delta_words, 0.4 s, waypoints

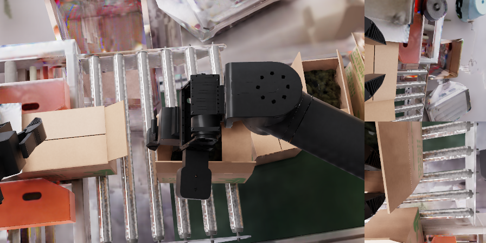R -31 930 219, -27 96 1, -96 -27 0, 33. L -267 827 219, 8 82 57, 98 -17 11, 45. Camera 1209, 0 96 27, 100 0 0

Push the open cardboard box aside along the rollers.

R right 21 up 6 away 3 tipright 1 close 1 L right 0 tipaway 0 close 1
